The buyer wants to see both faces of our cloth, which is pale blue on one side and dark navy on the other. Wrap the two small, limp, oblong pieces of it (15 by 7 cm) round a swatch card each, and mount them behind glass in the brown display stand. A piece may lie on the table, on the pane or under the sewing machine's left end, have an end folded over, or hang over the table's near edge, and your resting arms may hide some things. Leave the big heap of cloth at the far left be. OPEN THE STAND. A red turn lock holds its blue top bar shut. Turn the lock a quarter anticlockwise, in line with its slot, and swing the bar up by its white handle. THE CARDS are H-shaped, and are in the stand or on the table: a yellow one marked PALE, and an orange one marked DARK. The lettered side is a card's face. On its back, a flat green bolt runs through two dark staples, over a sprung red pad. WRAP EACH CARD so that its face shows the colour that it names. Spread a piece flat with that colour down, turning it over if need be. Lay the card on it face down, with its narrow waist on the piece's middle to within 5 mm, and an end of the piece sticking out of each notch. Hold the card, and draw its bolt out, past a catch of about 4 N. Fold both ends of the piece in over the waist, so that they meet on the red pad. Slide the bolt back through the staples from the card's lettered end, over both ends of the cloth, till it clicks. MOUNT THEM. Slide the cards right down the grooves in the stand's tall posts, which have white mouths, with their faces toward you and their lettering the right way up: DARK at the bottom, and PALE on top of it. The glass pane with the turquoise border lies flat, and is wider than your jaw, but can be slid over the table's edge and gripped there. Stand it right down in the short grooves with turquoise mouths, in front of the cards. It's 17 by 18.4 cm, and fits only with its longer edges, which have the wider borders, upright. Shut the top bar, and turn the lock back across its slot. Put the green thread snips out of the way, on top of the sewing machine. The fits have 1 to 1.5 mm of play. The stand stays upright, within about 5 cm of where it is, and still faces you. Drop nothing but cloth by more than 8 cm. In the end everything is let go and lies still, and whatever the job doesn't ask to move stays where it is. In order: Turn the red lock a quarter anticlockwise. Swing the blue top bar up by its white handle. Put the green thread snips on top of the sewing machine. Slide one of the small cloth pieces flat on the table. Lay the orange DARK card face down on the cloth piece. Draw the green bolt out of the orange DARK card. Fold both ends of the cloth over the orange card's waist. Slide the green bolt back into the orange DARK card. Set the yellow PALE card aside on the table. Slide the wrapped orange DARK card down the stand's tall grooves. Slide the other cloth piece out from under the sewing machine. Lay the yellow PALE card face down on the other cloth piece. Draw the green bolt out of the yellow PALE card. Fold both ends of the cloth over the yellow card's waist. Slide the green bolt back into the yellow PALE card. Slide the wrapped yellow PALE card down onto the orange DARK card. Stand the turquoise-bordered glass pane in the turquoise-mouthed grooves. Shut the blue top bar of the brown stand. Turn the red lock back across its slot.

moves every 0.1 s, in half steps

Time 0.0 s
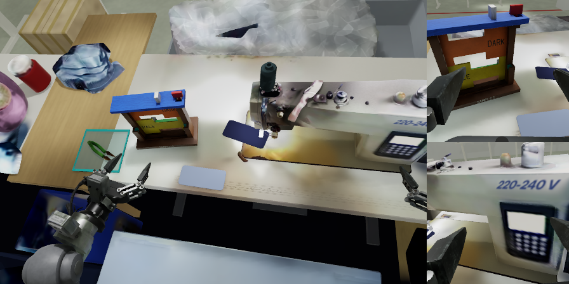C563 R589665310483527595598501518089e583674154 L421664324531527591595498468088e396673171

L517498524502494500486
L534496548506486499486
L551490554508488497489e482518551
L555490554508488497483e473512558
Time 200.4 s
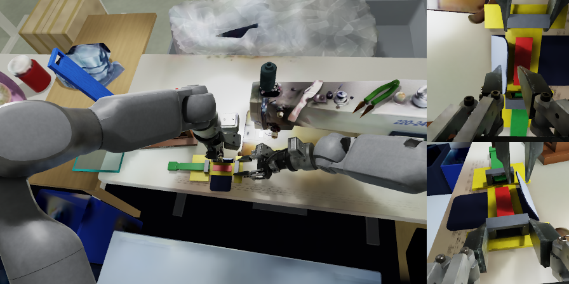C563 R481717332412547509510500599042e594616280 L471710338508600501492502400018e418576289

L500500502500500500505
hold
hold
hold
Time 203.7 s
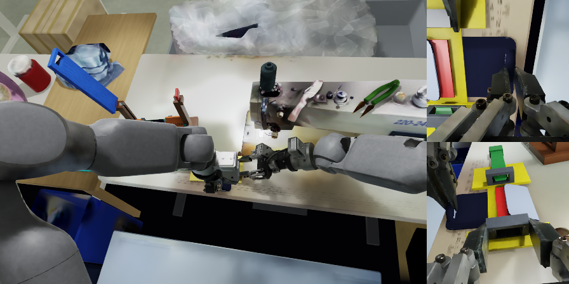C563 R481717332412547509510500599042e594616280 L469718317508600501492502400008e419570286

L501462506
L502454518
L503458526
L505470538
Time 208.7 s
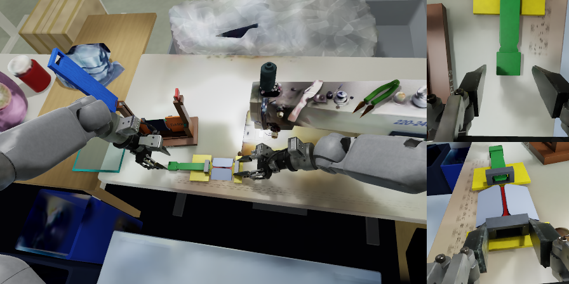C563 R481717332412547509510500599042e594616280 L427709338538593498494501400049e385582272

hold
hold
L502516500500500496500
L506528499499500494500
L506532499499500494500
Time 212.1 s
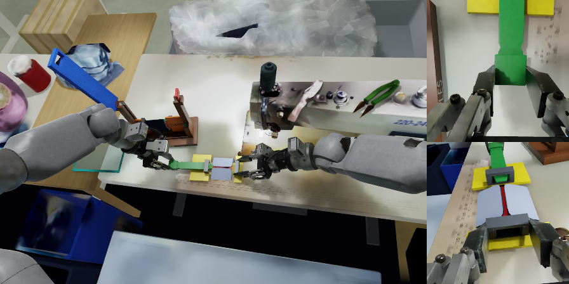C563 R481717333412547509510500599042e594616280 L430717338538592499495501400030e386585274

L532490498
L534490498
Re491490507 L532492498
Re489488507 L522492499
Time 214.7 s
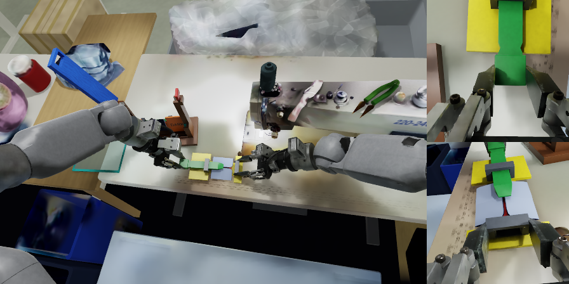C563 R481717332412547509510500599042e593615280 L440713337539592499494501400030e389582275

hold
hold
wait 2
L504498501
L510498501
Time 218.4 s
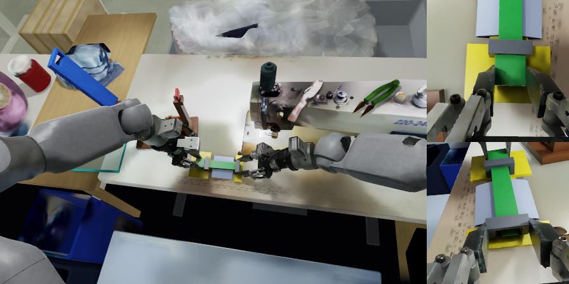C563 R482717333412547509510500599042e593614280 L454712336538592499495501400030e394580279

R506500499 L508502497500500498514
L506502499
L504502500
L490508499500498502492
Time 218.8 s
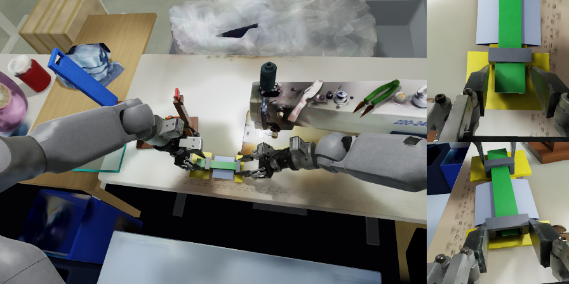C563 R482717333412547509510500599042e593614280 L456712336540592499494501400041e395581279

L490506501500498502488
L494504499500500502490
L496502500
hold
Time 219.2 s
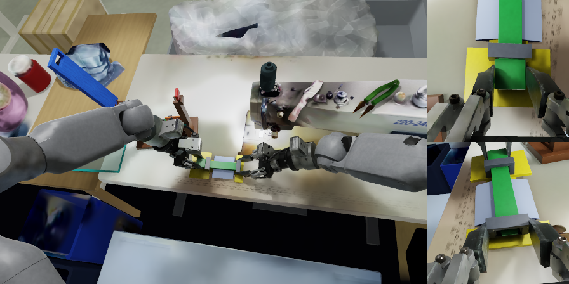C563 R482717333412547509510500599042e593614280 L456712336539592499494501400030e394581279

hold
hold
L498500500500500500529
L500500500500500500529
L500500500500500500523
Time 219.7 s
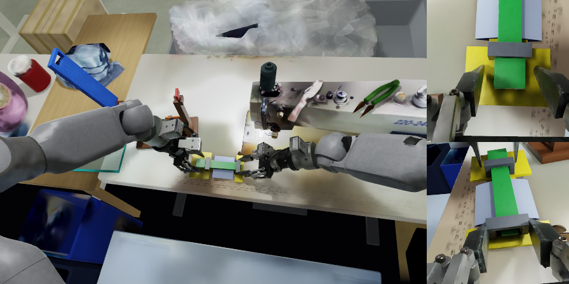C563 R482717333412547509510500599042e593614280 L455712336539592499495501400055e394581279

L500500500500500500507
hold
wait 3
L488476501
L478456503
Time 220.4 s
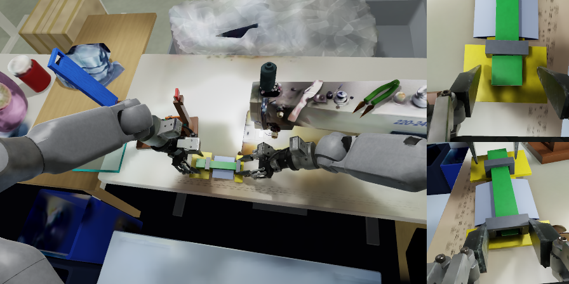C563 R482717333412547509510500599042e593614280 L454710336539592499494501400059e394580278

L477450507
L488470503
L490478499
L490476499
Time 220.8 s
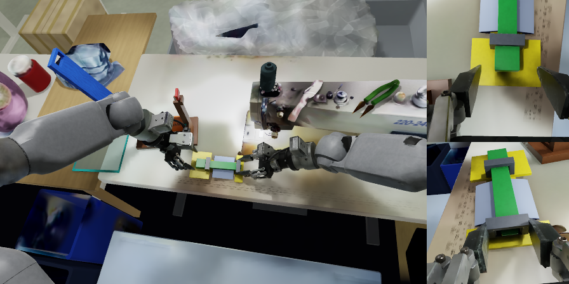C563 R482717333412547509510500599042e593614280 L451704336539592499494501400059e392577275

L488474501
L490478501
L492484501
Re493492505 L494484501
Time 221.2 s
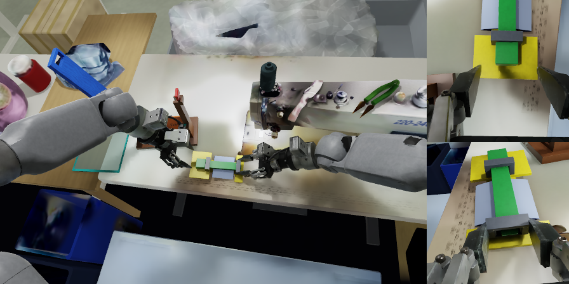C563 R482717333412547509510500599042e593614280 L449700336539592499494501400059e390575272

Re493492505 L492484501
L492484501
L494488501
L496492500
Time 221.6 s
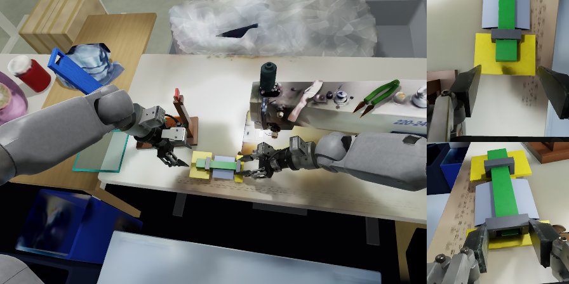C563 R482717333412547509510500599042e593613281 L448698337539592499495501400059e390574271

L498496500
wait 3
R500472500 L482468498
R500444498 L461438497
R496426499497504506490 L458424499
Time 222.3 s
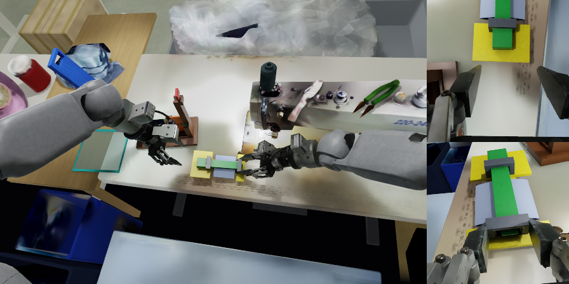C563 R483712332413549509511502599042e594610280 L443690335539592498494501400059e387571266

R491426495493504509490 L464428498504502501500
R490442487483508512490 L473438495504506503500
R490450485476512515490 L485442492506510503500
R491462479470512516490 L501454490508516503500
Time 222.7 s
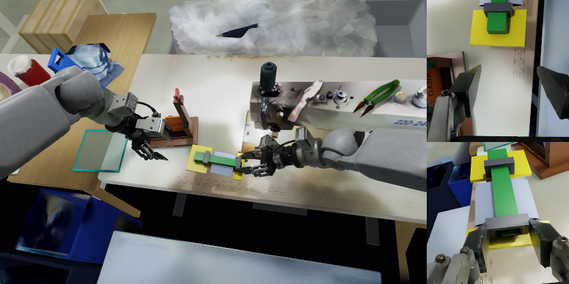C563 R483704330411544508518517597042e599607276 L438678334536593500489504401059e385566259

R491466477468514516490 L515464488511518505500e493486477
R489468475468514518490 L528474482511522507500
R491468475468514518490 L538474481513526506500
R491468477468514518490 L540476483515526508495
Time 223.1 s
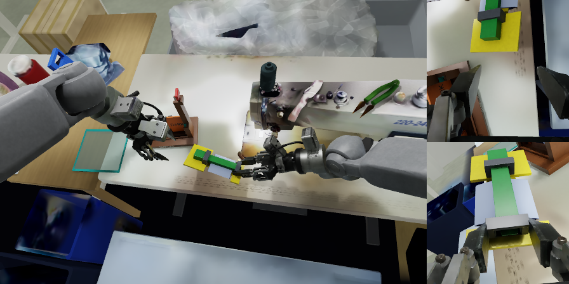C563 R483700325407537508525542587042e604609273 L443673332532595503473511404059e385563256

R491466477470514516490 L542476483515526508495
R491466475468514516490 L542476483513528508494
R491466477468516518490e529518474 L540478483513526508500
R493468477468516518490e527518474 L540478483515526508500
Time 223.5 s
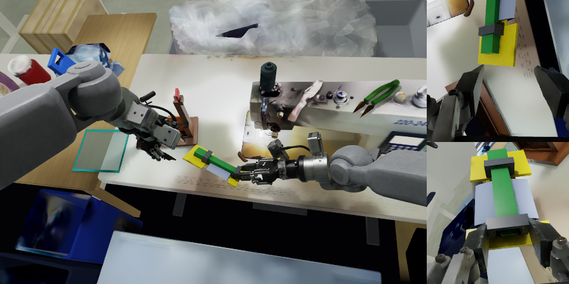C563 R482695319405530511528564572042e608611269 L450668329526596507456518412053e388558254

R493468477468516518490 L540478481515526508500
R491468477468514516490 L540476481513526506500
R493468477468514516490 L540478483513526506500
R493466479470514516490 L538482485513526508495
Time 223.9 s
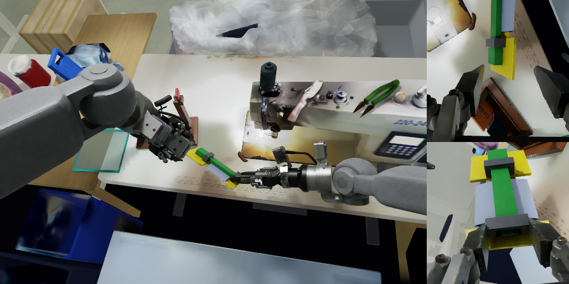C563 R482691314404523514527582551042e613614265 L457664326523597512440523424053e390554251

R493468477468516516490 L538486483513526508495
R493468477468516518490 L537502487511522507495e509496505
R493470475468514518490 L533516492509518505500e510500513
R496476482477512513490e507492491 L526528495504510501500
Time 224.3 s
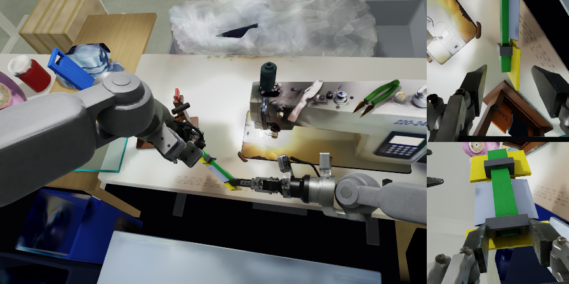C563 R481687310404517520522594527042e616615261 L463664325520597517429526434048e392553252

R495478491487508508490e502486500 L514530496
R495484495491504505490 L508526499
R496486497493504505490 L506522499
R498488498495504505490 L506520499
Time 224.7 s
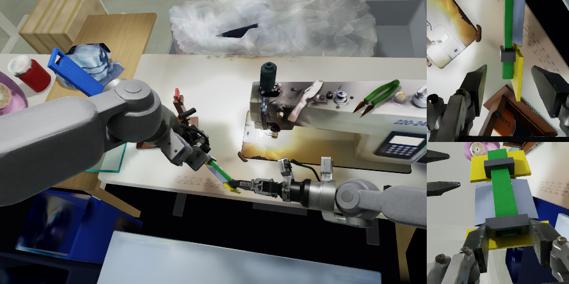C563 R481685308404515522520596520042e617614260 L465669325520596517429526435048e394553255

R498488498495504505490 L504518500
R498488498495504505490 L504518500
R498488498494504503490e498490502 L504518501500502502500
R498488500e497488504 L504514500
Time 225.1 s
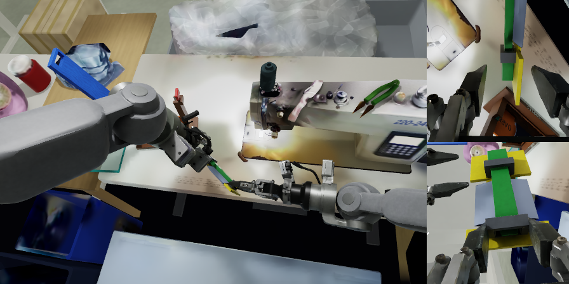C563 R481685307404515523519597514042e617614259 L466672325520597517428526436048e395554257

R496490502 L504508498
R497490504 L502504498
R497490504
R497490504
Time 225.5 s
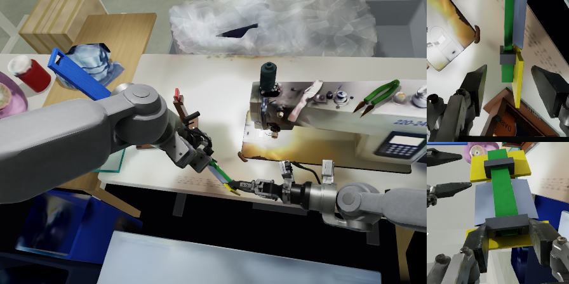C563 R481685307404515523519597514042e617613260 L466672325520597517428526436048e395554257

R496494502
R498496502
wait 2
L504518503
L507536505
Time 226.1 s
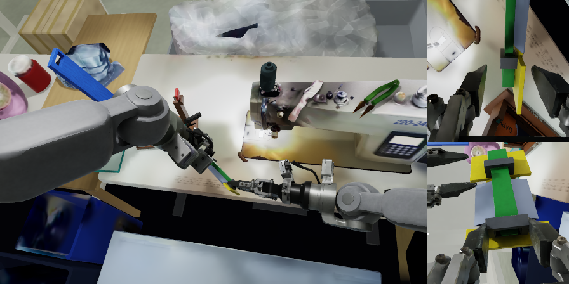C563 R480684307404515524518597515042e617613260 L467674325520597517428526436048e396555259

L505544505
L503538506498498500500
L503530506
L501516506
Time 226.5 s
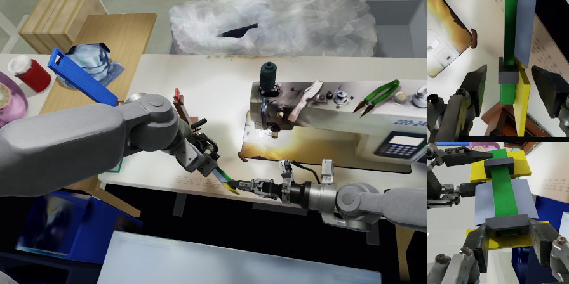C563 R480684307404515524518597515042e617613260 L468681326520597516428525435048e398557264

L500512504
L501512506
L500516504
L499514506
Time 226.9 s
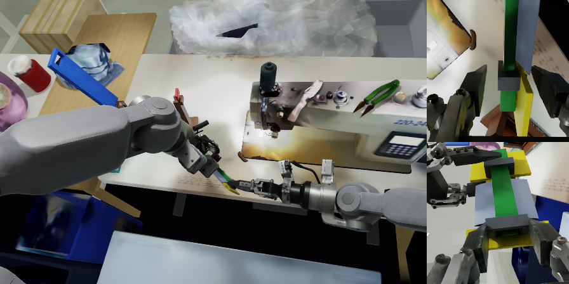C563 R480684307404515524518597515042e617613260 L468684326520597516428526436048e398558265

L499514506
L499514506498498500500
L499510504
L499502504
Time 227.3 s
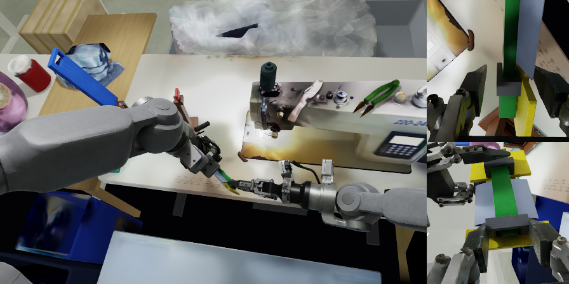C563 R480684307404515524518597515042e617613260 L468687327520597515428525435048e399559267

hold
hold
hold
L500498502500498500460
L500500502500500500460
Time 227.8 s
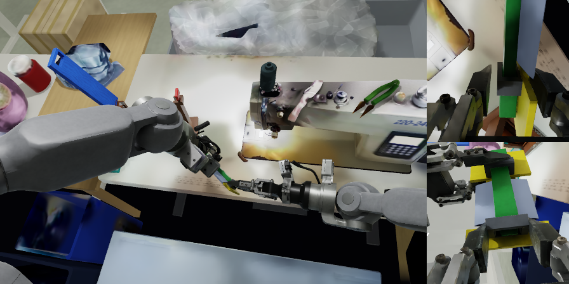C563 R480684307404515524518597515042e617613260 L468686327520597515429525435031e399559267

L500500502502500500462
L500500502500500500476
L500500500500500500476
L500500500500500500476
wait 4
R500500498500500502518
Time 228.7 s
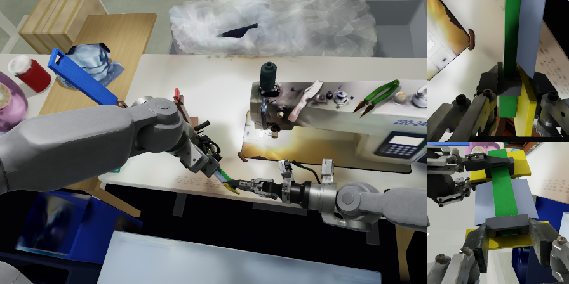C563 R480684307404515524518597515042e617613260 L468686327520597516428525435025e399559267

R500500498500500502518
R500500498500500500516
R500502502498500498506
hold
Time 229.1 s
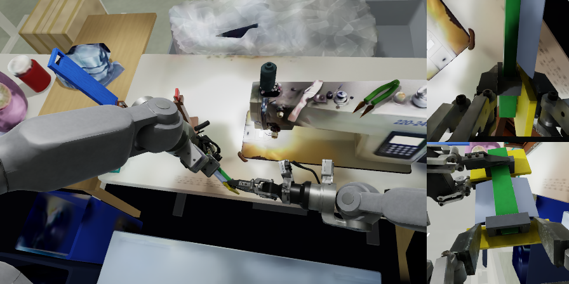C563 R480684307404514523518597514058e617613260 L468686327520597516429525435025e399559267

hold
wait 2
R518498502
R533494504
R537494508
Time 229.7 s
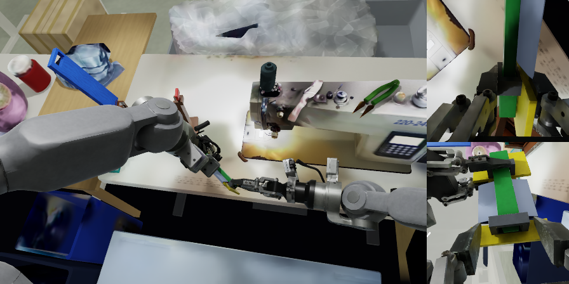C563 R484682307404514523518597514058e619612258 L468686327520597516428525435025e399559267

R531496506
R525498503
R521500504
R518500502
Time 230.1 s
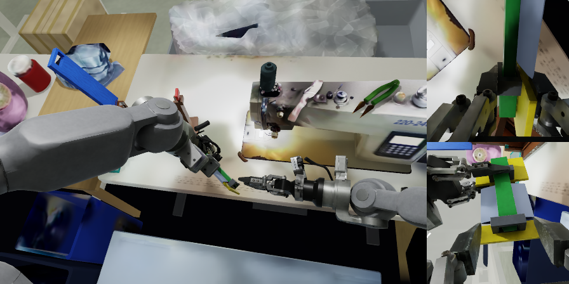C563 R488682308404514523518597514058e621610255 L468686327520597516428525435025e399559267

R516500502
R516500502
R516500502
R512500501
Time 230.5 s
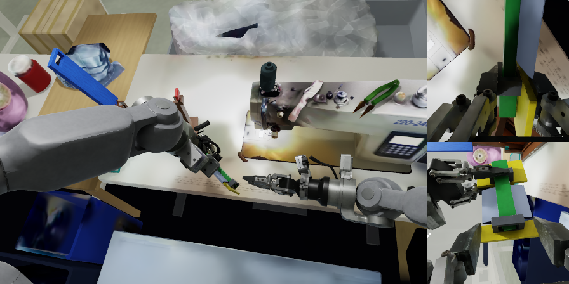C563 R491681308404514523518597514058e622610253 L468686327520597516428525435025e399559267

R506502501
hold
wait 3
R493496507512502497500 L480482515498488502490
R486488518524504495500 L459464529494478503490
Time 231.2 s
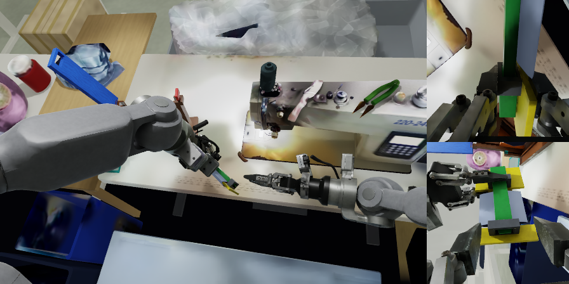C563 R491681310404515526520596520058e622609253 L466685327518597514431523431025e399558267

R482482516524504495500 L453456542497476504490
R480480519524504495505 L451456544497474504490
R478478519527504493505 L451454540495472505490
R480480519525504493500 L453456542495474505490
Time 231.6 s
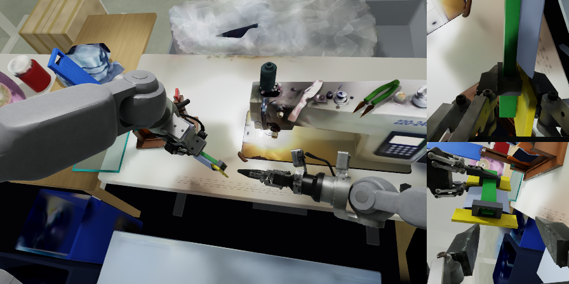C563 R488678315406514532526590536062e621609255 L456677334513598512445517419025e399557264

R480478517524504495500 L453454542497476504490
R478480521526504495500 L449454543495474505490
R478480517524504495500 L453456542497474504490
R480480519525504493505 L453456542497474506490
